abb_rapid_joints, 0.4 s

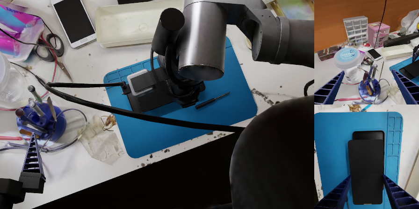R joints -59 -24 62 -91 -56 82 -116, 313 15 40, -3 21 -98, 99 15 0, 68. L joints 65 47 12 -136 10 -16 61, 246 322 221, 93 -26 -28, -27 -96 -1, 103. Camera 128 84 863, 18 -4 -98, -21 -98 0
T_ROB_R: MoveAbsJ [-58.7,-24.1,62.4,-91.3,-56.1,81.9,-115.9], vmax, fine, tool0;
T_ROB_R: g_MoveTo 68.2;
T_ROB_L: MoveAbsJ [64.8,47.4,11.7,-135.6,9.7,-15.9,60.7], vmax, fine, tool0;
T_ROB_L: g_MoveTo 103.4;

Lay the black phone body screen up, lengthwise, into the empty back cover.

T_ROB_R: MoveAbsJ [-59.6,-20.8,63.1,-87.0,-55.4,80.9,-116.5], vmax, fine, tool0;
T_ROB_R: g_MoveTo 50.1;
